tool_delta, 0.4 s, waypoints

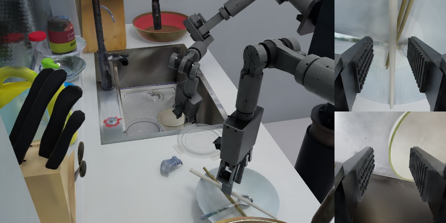R 61 778 1010, -8 91 40, -61 -36 71, 36. L 151 579 509, -1 100 0, 62 1 78, 35. Camera 676, 0 59 81, 100 0 0

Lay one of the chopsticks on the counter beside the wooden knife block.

R500500500500500500501 L499501526499499500493
